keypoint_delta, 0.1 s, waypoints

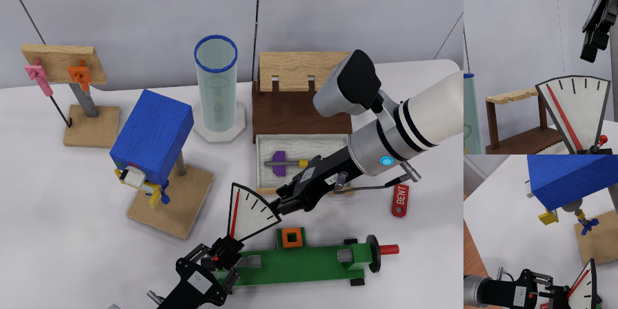R 70 643 212, -62 77 -14, 39 46 80, 24. L -11 758 160, 63 12 77, 77 3 -63, 30. Camera 914, 0 92 39, 100 0 0

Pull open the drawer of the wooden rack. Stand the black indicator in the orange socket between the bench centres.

R499499500502503504500499496 L521520484438461551479463505
